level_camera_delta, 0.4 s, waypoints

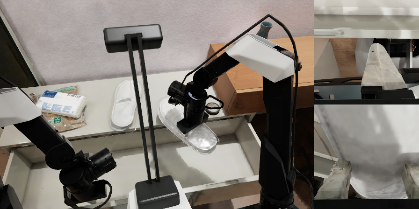R 131 643 404, 3 100 -6, 81 1 58, 61. L -192 655 170, 2 100 -3, 98 -1 21, 0. Camera 987, 0 77 64, 100 0 0

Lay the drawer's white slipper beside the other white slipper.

R489501612501550500460 L530539473493505499500
